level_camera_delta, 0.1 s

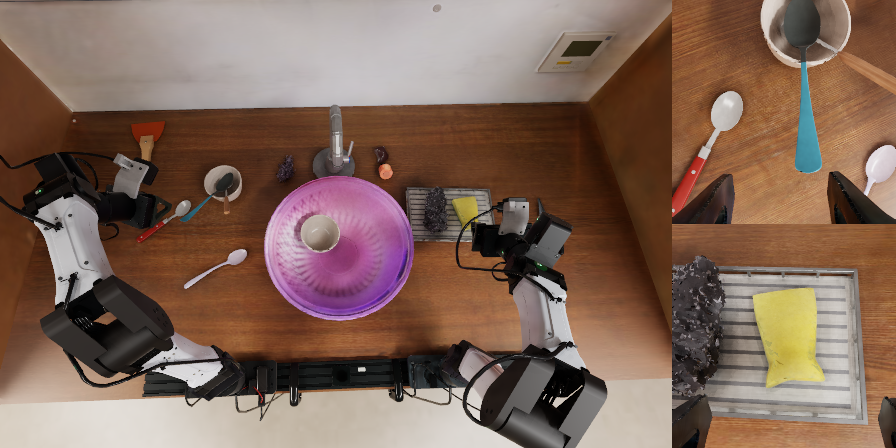R 374 792 299, -2 71 71, 100 1 2, 76. L -382 729 323, 28 85 44, 92 -12 -36, 45. Camera 915, 1 93 36, 100 -1 0

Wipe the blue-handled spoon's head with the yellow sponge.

R500502506503491499499 L515489497495495506500
